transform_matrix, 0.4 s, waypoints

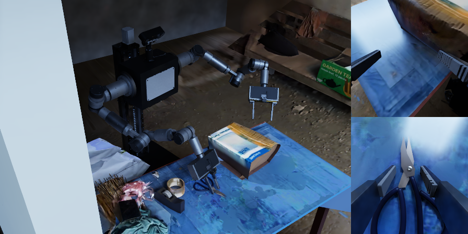R 761 -210 15, 55 1 -84, 2 -100 0, 38. L 673 296 137, 43 -58 -69, -80 -60 0, 92. Base. Camera 1483 -1209 1264, -58 59 -56, 71 70 0
right matrix: 0.837 0.018 0.546 0.761 0.014 -1.000 0.011 -0.210 0.546 -0.002 -0.838 0.015; gripper: 0.038
left matrix: 0.411 -0.801 0.435 0.673 -0.548 -0.598 -0.585 0.296 0.729 0.002 -0.685 0.137; gripper: 0.092
base: 0.000 0.000 0.000

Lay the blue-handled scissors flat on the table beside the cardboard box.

right matrix: 0.844 0.015 0.537 0.741 0.013 -1.000 0.008 -0.218 0.537 0.001 -0.844 0.062; gripper: 0.039
left matrix: 0.412 -0.801 0.433 0.673 -0.549 -0.598 -0.584 0.296 0.727 0.003 -0.687 0.137
